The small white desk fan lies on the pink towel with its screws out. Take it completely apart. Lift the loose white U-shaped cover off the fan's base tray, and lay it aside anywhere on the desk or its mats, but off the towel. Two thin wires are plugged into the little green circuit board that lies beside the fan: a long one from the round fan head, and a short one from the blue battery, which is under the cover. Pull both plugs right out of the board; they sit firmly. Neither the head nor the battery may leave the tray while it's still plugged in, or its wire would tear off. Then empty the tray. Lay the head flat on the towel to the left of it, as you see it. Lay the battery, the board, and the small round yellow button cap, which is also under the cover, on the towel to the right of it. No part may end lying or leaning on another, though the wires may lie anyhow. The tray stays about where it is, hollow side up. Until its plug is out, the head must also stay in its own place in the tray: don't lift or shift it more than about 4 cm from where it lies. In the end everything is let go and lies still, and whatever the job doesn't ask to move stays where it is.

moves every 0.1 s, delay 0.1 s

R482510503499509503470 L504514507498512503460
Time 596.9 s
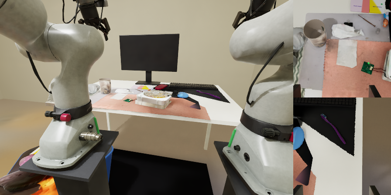C519 R616488425508588547599500484087e573440280 L438489454508589546598500482088e428441304

R464519507497518505470 L508528514497524506460
R442530511496528508471 L512541522496534509460
R431536514495534509487 L515548528495539510460
R427539515496537510500 L517550530494541511475
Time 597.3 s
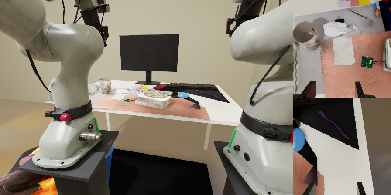C519 R605493427512590542594504466057e570439282 L440496457513590541592505460050e424437309

R427539516496538511500 L516550531494541512486
R428539516496538511500 L514547532494541513500
R427537517495538512500 L511544533495541514500
R426535519495539513500 L510543535495541514500
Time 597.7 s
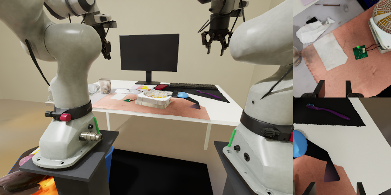C519 R583506430518593533573509432057e563435288 L446513463519594529566510425031e416425327

R425534522494539513500 L510543535495542514500
R425535523494539513500 L509544536495542514500
R423536522493539514500 L509545536496542514500
R421536522493539515500 L509545537496541514500
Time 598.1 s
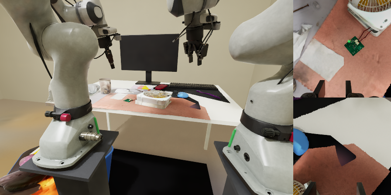C519 R561518434520596522540513409057e557428302 L450527470518597516527511404031e416417350

R420536521493539515500 L509546536496541514500
R419535520493539515500 L511545536495541513500
R419535520494539515500 L512546537495541512500
R422534520494539516500 L512543536496538512500
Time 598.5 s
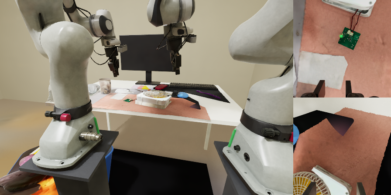C519 R539530439515598510499510401057e551423321 L453541477510599506482507402031e426413372

R426533519494539516500 L510541534496535511500
R436531517495532514500 L507527526498523508500
R444530516496525511500 L504514519499512504500
R456533513498516507500 L504502512500505501500
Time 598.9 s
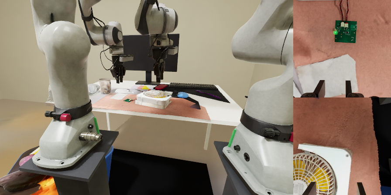C519 R518542444504600501464503407057e548422339 L455553484499600499452499413031e442415388

R465538512499509503500 L504495507
R476539511500505500500 L505493505501501497500
R485538512502504497500 L505494503501501497500
R493528514503502496500 L504495502
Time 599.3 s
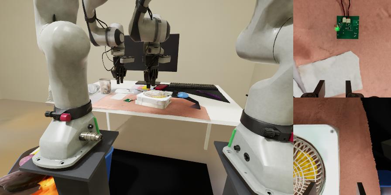C519 R507552444496600497455496411057e543425347 L455554486498600500449499414031e446416391

R498518514503501496500 L503496500
R499510513503500497500 L502497499
R499505512502500498500 L501497498
R498503511 L501498498
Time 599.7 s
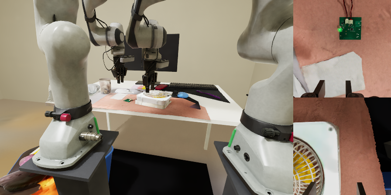C519 R506557445499600498454498411057e538429348 L456553487499600500449500414031e445416390

R498503511 L500500498
R499504509 L500501497
R500504505 L500501497
R501504502 L500501497
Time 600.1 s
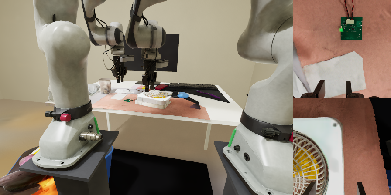C519 R505557447499600500454499411057e537430348 L456552487500600501449501414031e445416390

L500501497
L500501497
R500498499 L500501498
R500497498
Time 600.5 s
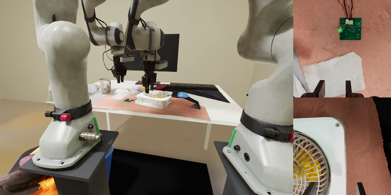C519 R506558448501600500454501411057e534432347 L456552487500600500449500414031e445416390

R500497498
R500497498
R500497498
R500497498
R500497498
R499498498
R498498497
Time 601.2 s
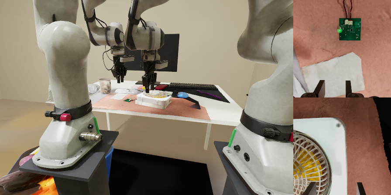C519 R506558448501600500454500411057e534432348 L456553487500600500449500414031e445416390

R498498497
R499499497
R500499498
hold
R501501498
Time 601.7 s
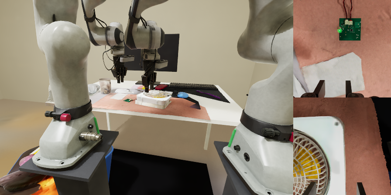C519 R505557448500600499454499411057e535432348 L456553487500600500449500414031e445416390

R502502499
R502502499
R502513501
R502523503
R502527505
R503528508
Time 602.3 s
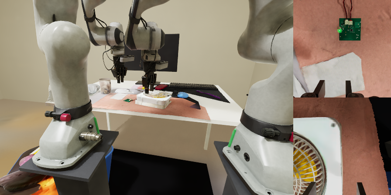C519 R505560446498600498454497411057e535432348 L456553487500600500449500414031e445416390

R504527510503500497500
R503527511503500497500
R502522511504500497500
R502517511504500497500
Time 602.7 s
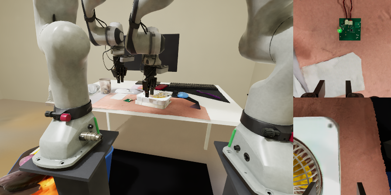C519 R505565446497600497454496411057e533433350 L456553487500600500449500414031e445416390

R502512511503500497500
R501509511503500497500
R501509511503500498493
R500509510503500498493
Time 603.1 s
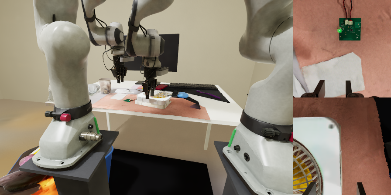C519 R506567446498600498454497411057e531435350 L456553487500600500449500414031e445416390

R499508508502500498486
R499505505501500498493
R498503504501500499486
R498502503500500500493
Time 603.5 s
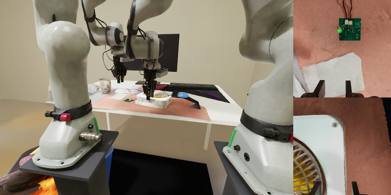C519 R506569448500600499454500411044e529437350 L456553487500600500449500414031e445416390

R498502502500500500486
R498501502500500500493
R498501502500500500486
R498500502501500500492
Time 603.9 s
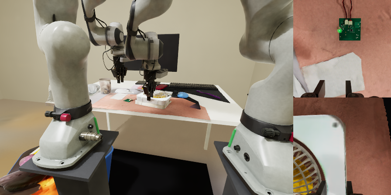C519 R506570448500600499454500411030e529438351 L456553487500600500449500414031e445416390

R498500502501500500470
R498500502501500500472
R498500502500500500472
R498500502500500500472
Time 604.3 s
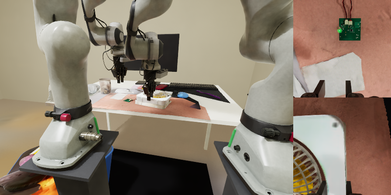C519 R506570448500600500454500411028e529438351 L456553487500600500449500414031e445416390

R498500502
hold
R500489501
R501478500
R501468500
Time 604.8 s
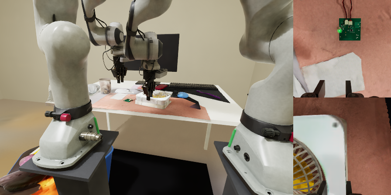C519 R505569449500600500454500411028e529438350 L456553487500600500449500414031e445416390

R502460497
R503457493
R504456490
R505467488
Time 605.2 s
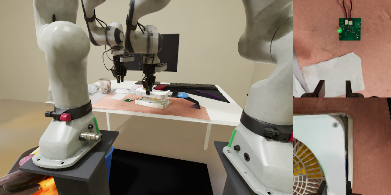C519 R505561452500600502455502411028e529437348 L456553487500600500449500414031e445416390

R505478486497501500490
R507487486497502499490
R509492486496502499490
R510493486496502498490
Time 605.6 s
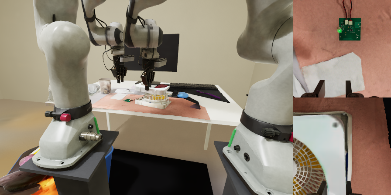C519 R503555452499600503455502411028e531434346 L456553487500600500449500414031e445416390

R510494487496502498490
R507494488497501499490
R505495490
R503496493
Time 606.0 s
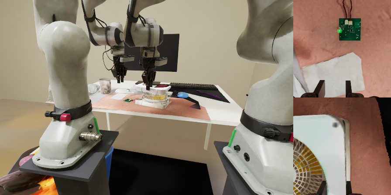C519 R505554450501600501454501411028e533433346 L456553487500600500449500414031e445416390

R501498496
hold
hold
R500501503
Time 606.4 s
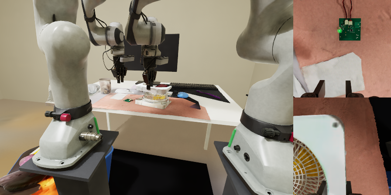C519 R506553448500600499454499411028e535431346 L456553487500600500449500414031e445416390

R500502503
R500502503
R500502503
R500502503
R500502503
R500502503
R500502503
R500502503
R500501503
R500501503
R500501503
R499500502
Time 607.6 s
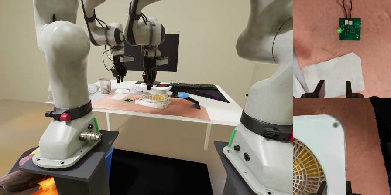C519 R506554448500600499454500411028e535431346 L456553487500600500449500414031e445416390

R499499502
R498499501
hold
hold
